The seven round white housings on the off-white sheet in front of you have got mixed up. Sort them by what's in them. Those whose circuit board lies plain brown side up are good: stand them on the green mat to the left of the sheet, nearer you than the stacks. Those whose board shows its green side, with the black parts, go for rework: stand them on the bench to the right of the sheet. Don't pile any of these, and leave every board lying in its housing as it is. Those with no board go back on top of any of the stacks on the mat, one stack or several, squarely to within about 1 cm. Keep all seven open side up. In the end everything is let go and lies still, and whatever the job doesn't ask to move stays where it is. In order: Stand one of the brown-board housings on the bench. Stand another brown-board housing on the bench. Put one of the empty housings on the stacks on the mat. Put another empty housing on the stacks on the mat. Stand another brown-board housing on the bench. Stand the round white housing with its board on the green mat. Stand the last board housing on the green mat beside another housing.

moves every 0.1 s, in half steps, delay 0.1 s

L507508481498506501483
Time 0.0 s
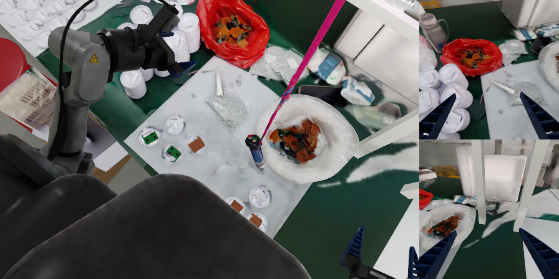C574 R593664244539528588592498460101e506647153 L483667362564560548560501420101e416656278

L515518459497510503483
L528534421497520505491e460496471
L537544395496526508500e446490464
L537554380493530511500
L541554376493532511500
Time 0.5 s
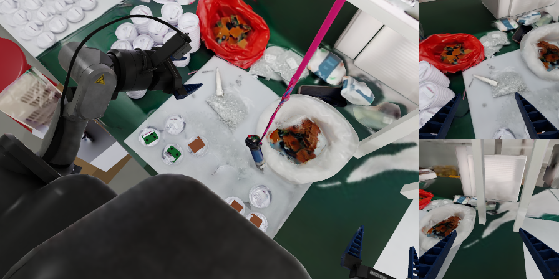C574 R593664244539528588592498460101e506647153 L489674344568564536546501411085e410656272

L543552377495532510500e468490475
L543552377496530511500e463486484
L539554375496530514500
L543552372496532511500
L543550374498532510500e496498495
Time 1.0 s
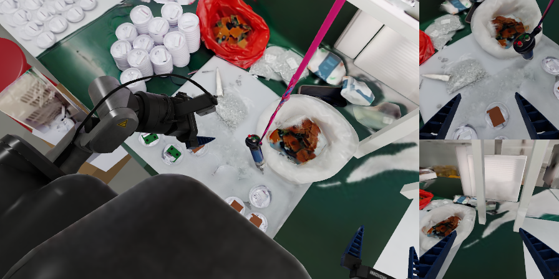C574 R593664244539528588592498460101e506647153 L500688313567572514519501402085e405655266

L543550374498532510500e500500506
L543550374499532511500
L544550376498532510500
L543548377498532510500e532512507
L539548383501530510500e537512516
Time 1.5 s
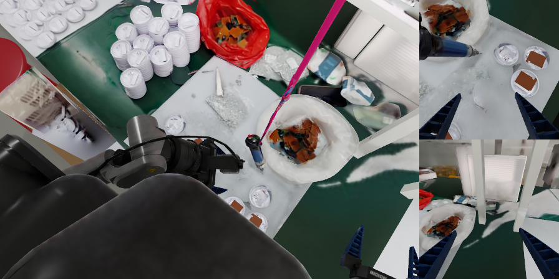C574 R593664244539528588592498460101e506647153 L511701281561579495491501400085e409656264

L530536412501524507500
L522524437500516506500
L511512473500506503500
L504502489e500498516
Le497498518
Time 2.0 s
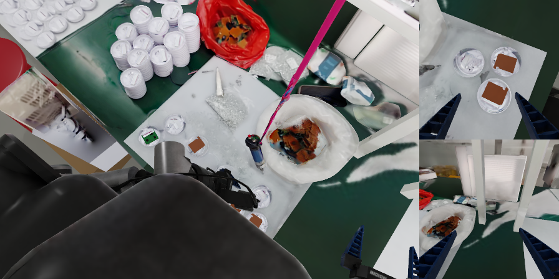C574 R593664244539528588592498460101e506647153 L517708264556582486476500403085e416658265

hold
hold
hold
L498516491
L496532483
L494542484
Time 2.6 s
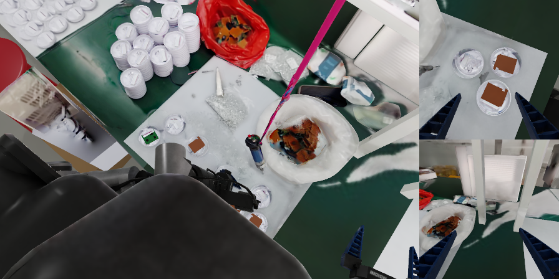C574 R593664244539528588592498460101e506647153 L517710263556581487477500403085e415658267

L497544490e495498510
L499532496e496498517
L496524501
L500512500501500502460
L497508500501500502460
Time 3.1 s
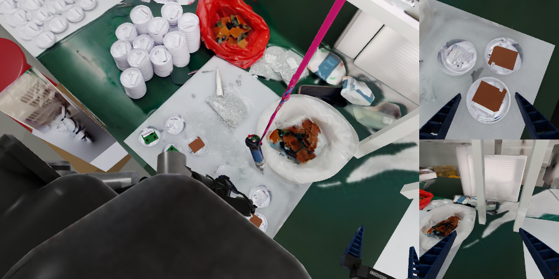C574 R593664244539528588592498460101e506647153 L516718261556582487477500403078e414658267

L500498500500500500460
L500494500500500500460
L500478500500500500460
L500464500500500500460e499498517
L501476502e499498517
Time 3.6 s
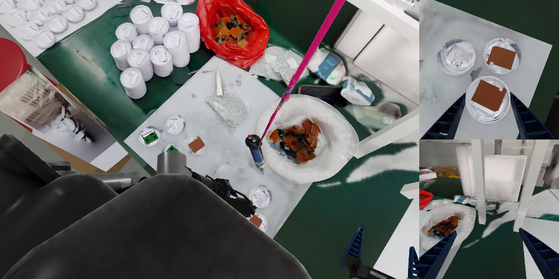C574 R593664244539528588592498460101e506647153 L516716261555582486477500403067e414658267

L500492500
hold
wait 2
L489488509
L480478517500496500490
L449482546502490499490
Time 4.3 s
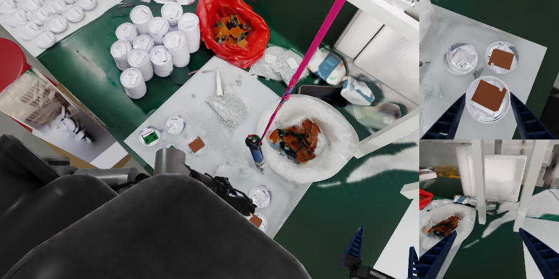C574 R593664244539528588592498460101e506647153 L515712262556582487477500403067e411656270

L421490567500486500490
L405500583501484502490
L402500586503484500490
L398502587501484502490
L398502587501484502490
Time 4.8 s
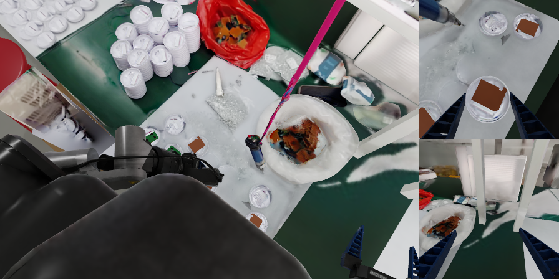C574 R593664244539528588592498460101e506647153 L494710280557582494490500401067e392644274

L398500587503482500490
L395504586501482502490
L395506586500484503490
L396504588503484503490e461420512
L393504588503482503490e468424512
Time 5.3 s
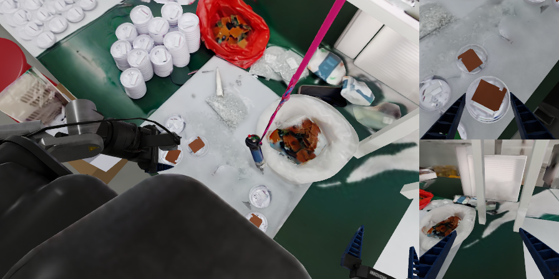C574 R593664244539528588592498460101e506647153 L469710302558581502505499400067e375623279

L395504586501482502490
L393502588503482503490
L392502589501482504490
L395504586500482503490
L396502588501482502490e493524464
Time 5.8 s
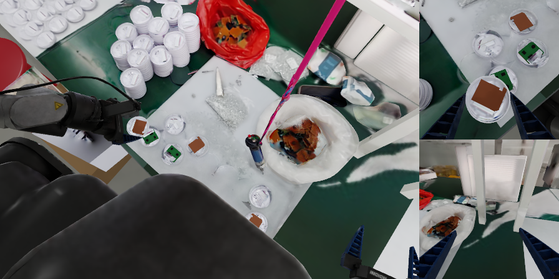C574 R593664244539528588592498460101e506647153 L442710324557582511520500402067e370607283

L398500587500482500490e498536467
L398498589502480499490
L402498591503480500490
L402500588501482502490
L409506585503484500490
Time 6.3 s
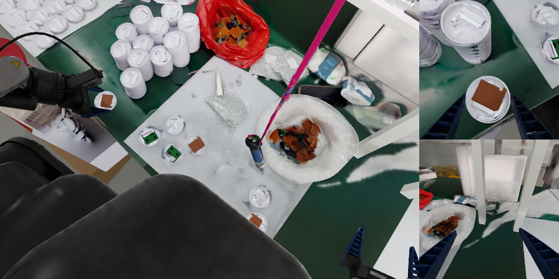C574 R593664244539528588592498460101e506647153 L416711346553582520535500406067e371614280

L414514581502484499490e538550541
L445526552502488499490
L477534532502492499490
L492532509500498500519
L498524504500500500519
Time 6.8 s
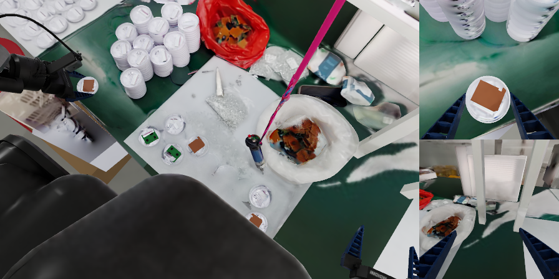C574 R593664244539528588592498460101e506647153 L400716359551582526544500410067e379623288

L500514500500500500515
L502504499
hold
hold
hold
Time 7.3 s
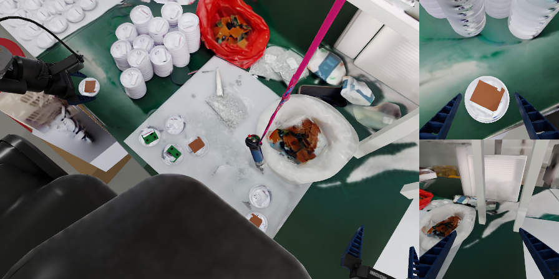C574 R593664244539528588592498460101e506647153 L401718359551582525544500410084e380625289

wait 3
L502480499
L502458499
L534450472500514500500
L569454442500524500500
L589474419500528500500
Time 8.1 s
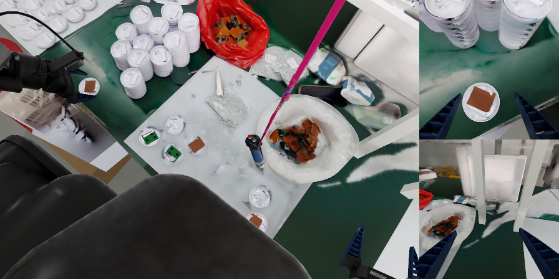C574 R593664244539528588592498460101e506647153 L406710356553582523540500408084e376620285

L595492411501532502500
L600500407498532501500
L602502411498532501500e496502483
L602502411500532500500e501510489
L605498411499532498500
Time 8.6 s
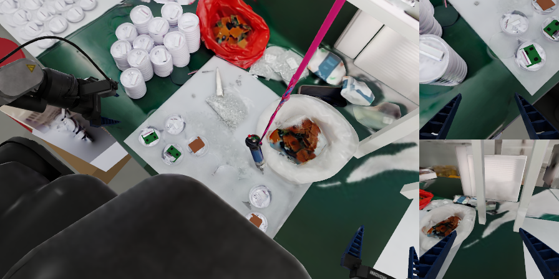C574 R593664244539528588592498460101e506647153 L432708334556582508513501401084e371614279

L602500411499532498500
L605498414502534499500
L607498412500532500500
L605498414499532498500e529546522
L607498412499534498500e540562519
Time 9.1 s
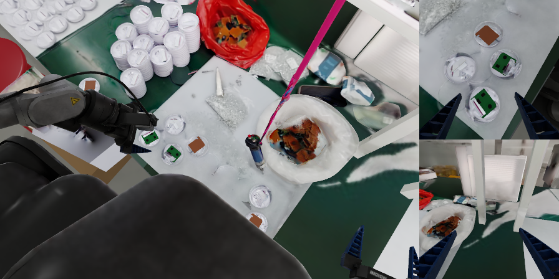C574 R593664244539528588592498460101e506647153 L459708311556582492485500401084e375618284

L608498414500532497500
L609496412502534499500
L607498412500534500500
L609496415500534497500
L609496412500532497500
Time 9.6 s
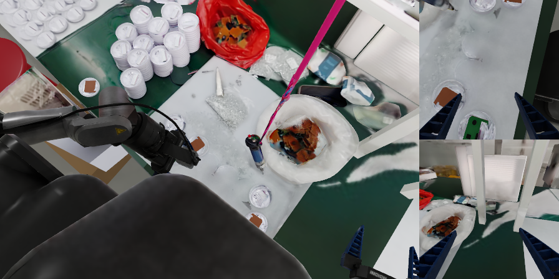C574 R593664244539528588592498460101e506647153 L486709288551582476457500410084e390635290

L607496412500532500500
L605498414500532500500
L605498416500532497500e627546508
L603500415500532500500
L599500419500532500500
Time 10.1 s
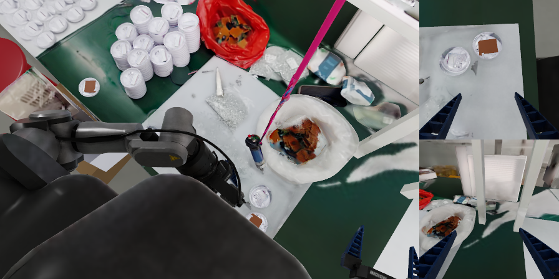C574 R593664244539528588592498460101e506647153 L513708266543582462434500425084e419650293

L596498421502532499500
L570500440501524502500
L549500459501516502500e572480517
L520504483501508502500e535482523
L504502499
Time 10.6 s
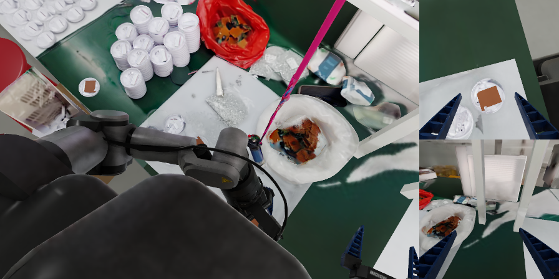C574 R593664244539528588592498460101e506647153 L532708250535582454420500440084e445651293

L497504503
L497504503
L497504503
L497504503
L497504503
L498504501
L498502501
hold
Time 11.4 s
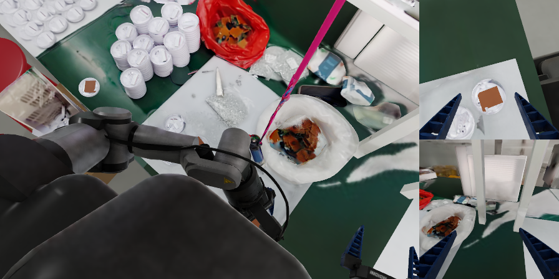C574 R593664244539528588592498460101e506647153 L532708250534582454420500441084e446650294

hold
L499516498
L499534498
L497542500
L499540498e500500500
L499530498e501498504
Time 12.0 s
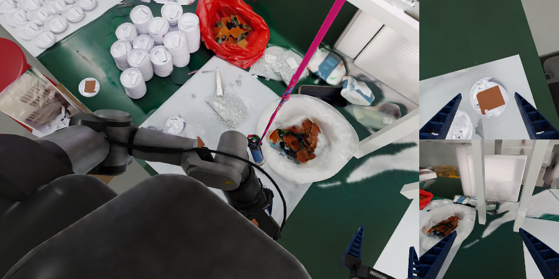C574 R593664244539528588592498460101e506647153 L532715250534582454420500440084e446651293

L497522500
L498512501502502499460
L500506500500500500460
L499500498500500500460
L499496498500500500460
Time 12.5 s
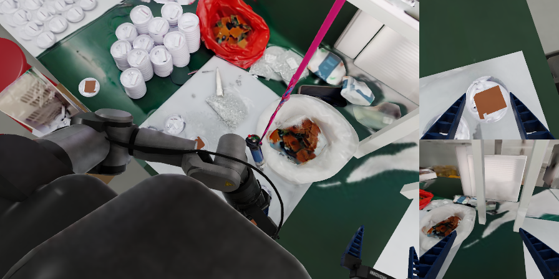C574 R593664244539528588592498460101e506647153 L532718250534582454419501441066e446651294

L499480498500500500460e501488517
L498466501500500500460e502486524
L501476502
L500492500
hold
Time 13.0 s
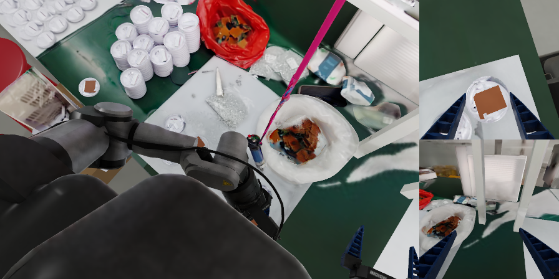C574 R593664244539528588592498460101e506647153 L532714250535582454419501441066e445649297

hold
L489488509500496500490
L480476517500494500490
L450482543500486500490
L424490565500476500490
L406500577501472502490
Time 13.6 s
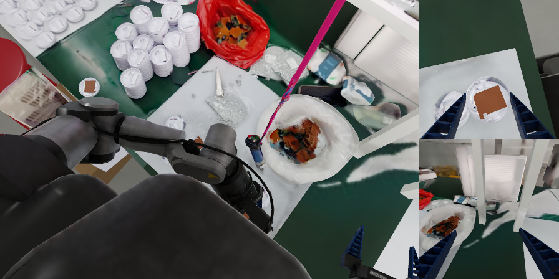C574 R593664244539528588592498460101e506647153 L525710257538582457424501435066e436647299

L403500577500472500490
L400502580498470501490
L398502581498470501490
L400502580500470500490e384450478
L398502581501470502490e395444471
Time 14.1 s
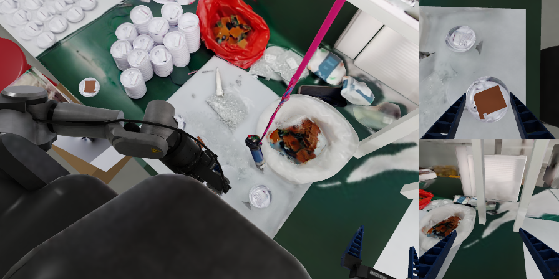C574 R593664244539528588592498460101e506647153 L500710278548582468444501417066e404638301

L397502580500470503490
L398502581500472500490
L398502581500472500490
L395506584500470503490
L395506584501470504490
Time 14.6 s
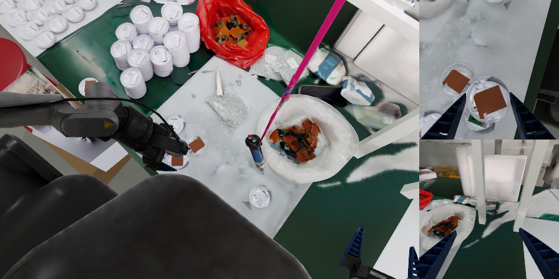C574 R593664244539528588592498460101e506647153 L474710299556581482468500405066e382620296

L394504582501470504490e461446473
L395504581501470502490e466462463
L395504584500468500490
L394504585500468503490
L395502584500468503490
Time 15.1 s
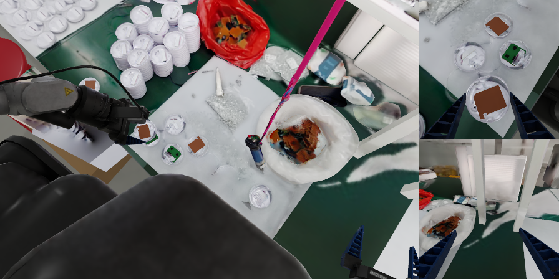C574 R593664244539528588592498460101e506647153 L448710321558581497495500400066e373609289

L398502581500470500490
L397502582500470500490e494526468
L404510579500470500490
L412516575501472502490
L446526548500482500490
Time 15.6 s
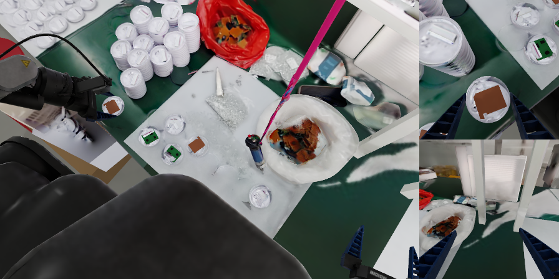C574 R593664244539528588592498460101e506647153 L422712341556582512522500402066e372613283

L474536525502492499490
L492532506500498500519
L498524501500498500519
L502512499500500500515
L500506497
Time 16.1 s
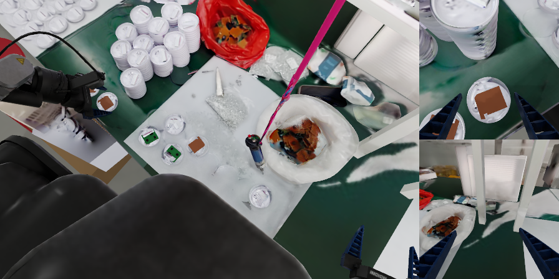C574 R593664244539528588592498460101e506647153 L417718346555582517528500404083e375619284

hold
hold
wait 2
L497484500
L499464498
L529452478500506500500
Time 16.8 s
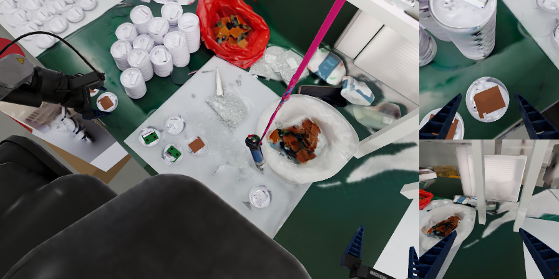C574 R593664244539528588592498460101e506647153 L417716346555582516528500404083e374618284

L555450456500512500500
L576470435500518500500
L587490426500518500500
L601498430499520498500e503496510
L606500439499522498500e511506525
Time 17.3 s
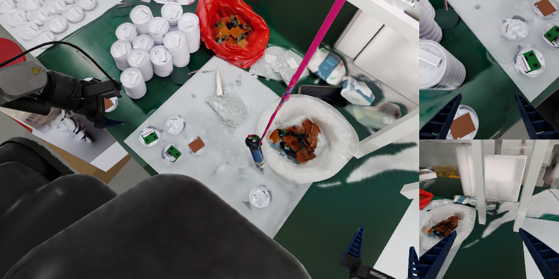C574 R593664244539528588592498460101e506647153 L434709333556582510516500401083e371608285

L618496463500520497500
L621496476502522499500
L619494488502522499500
L613494494500518497500
L587496497500514497500e539550524
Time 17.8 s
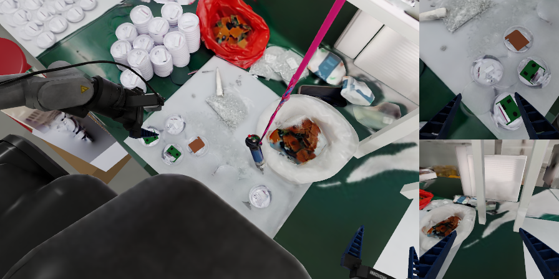C574 R593664244539528588592498460101e506647153 L462709326557582499499500400083e378613295

L561498498502510499500e530540514
L528500499
L510498499
hold
hold
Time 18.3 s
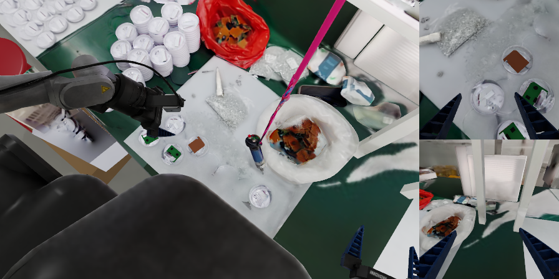C574 R593664244539528588592498460101e506647153 L473708326557582497493501400083e384620299

L500518500
L500534503
L500540503
L503538503
L503530500
L503520500
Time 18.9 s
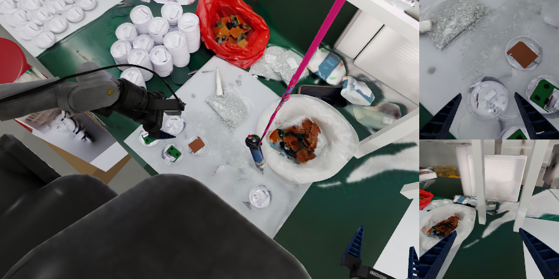C574 R593664244539528588592498460101e506647153 L472717326557582497493501400083e386625298

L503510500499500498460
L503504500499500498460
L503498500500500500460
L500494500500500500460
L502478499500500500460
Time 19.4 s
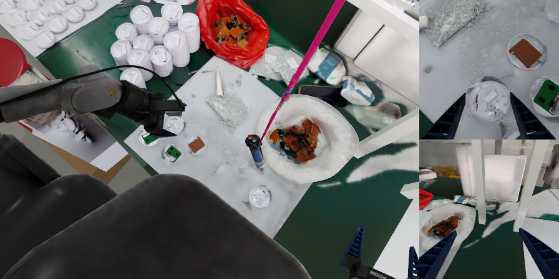C574 R593664244539528588592498460101e506647153 L473718327557582496494500400067e387626297

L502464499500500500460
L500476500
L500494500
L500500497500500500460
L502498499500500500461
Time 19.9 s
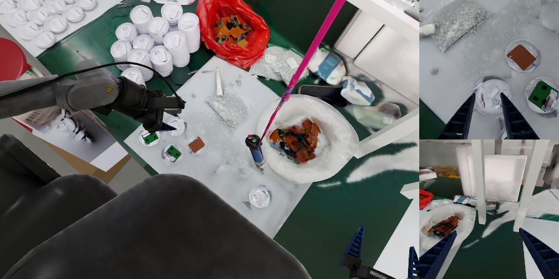C574 R593664244539528588592498460101e506647153 L473714327557582497494500400032e386624298

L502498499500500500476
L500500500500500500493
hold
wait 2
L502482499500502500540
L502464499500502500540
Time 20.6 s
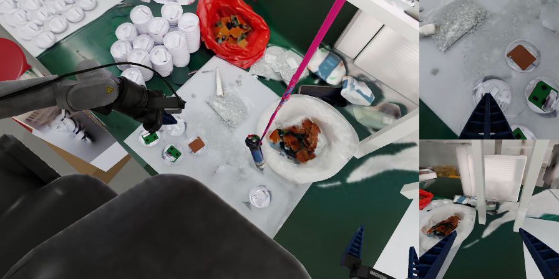C574 R593664244539528588592498460101e506647153 L473713326557582496494500400005e386623298

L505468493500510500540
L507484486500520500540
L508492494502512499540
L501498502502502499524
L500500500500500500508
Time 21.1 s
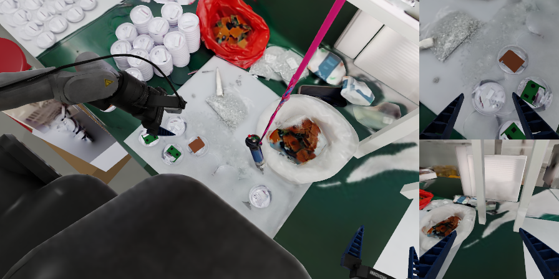C574 R593664244539528588592498460101e506647153 L474708325557582492485500401080e386621300

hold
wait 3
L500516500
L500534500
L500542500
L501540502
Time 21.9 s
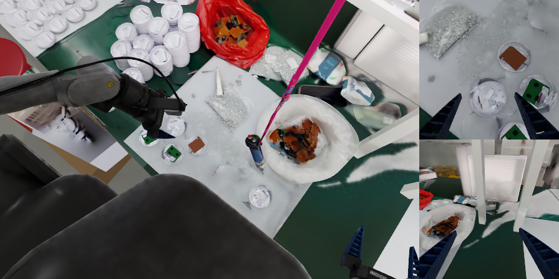C574 R593664244539528588592498460101e506647153 L473713325556582491485500401084e387623300

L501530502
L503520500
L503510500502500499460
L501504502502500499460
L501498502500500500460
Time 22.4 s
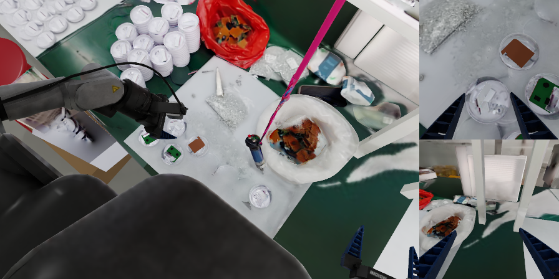C574 R593664244539528588592498460101e506647153 L474718325556582492485500401068e389627299

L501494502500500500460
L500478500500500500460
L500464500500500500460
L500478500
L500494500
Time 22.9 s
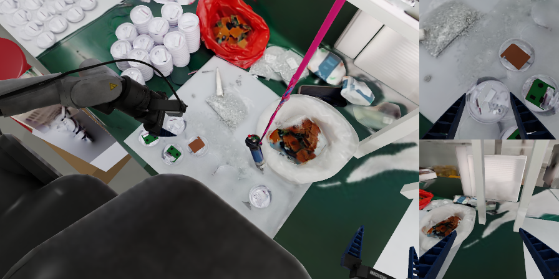C574 R593664244539528588592498460101e506647153 L474714325556582492485500401067e387624300

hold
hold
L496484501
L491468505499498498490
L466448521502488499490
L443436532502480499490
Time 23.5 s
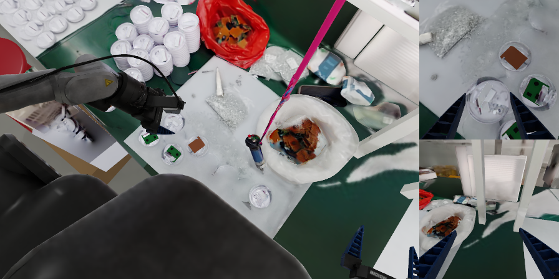C574 R593664244539528588592498460101e506647153 L472709326557582493487500401067e385620299

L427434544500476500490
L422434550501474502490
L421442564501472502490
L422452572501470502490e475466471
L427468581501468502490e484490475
